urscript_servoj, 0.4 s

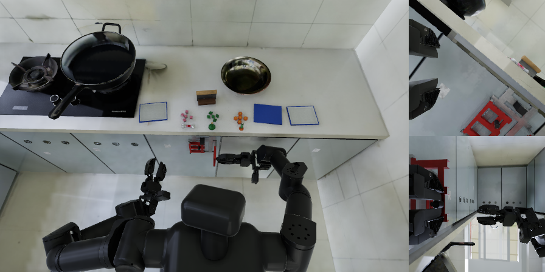R joints -59 -23 88 -32 80 -53 -76, 441 -42 -161, -1 100 0, 0 0 100, 14. L joints 21 71 -34 -125 2 10 53, 395 275 -110, 99 -9 -5, -10 -63 -77, 36. Camera -13 26 961, 47 1 -88, 3 -100 0
servoj([-1.0214, -0.4055, 1.5366, -0.5603, 1.3917, -0.9201, -1.3225]) # right
rq_move(211) # right
servoj([0.3740, 1.2360, -0.6011, -2.1803, 0.0351, 0.1722, 0.9264]) # left
rq_move(143) # left

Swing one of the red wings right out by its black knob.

servoj([-1.0198, -0.4138, 1.5364, -0.5730, 1.3852, -0.9178, -1.3141]) # right
rq_move(169) # right
rq_move(145) # left
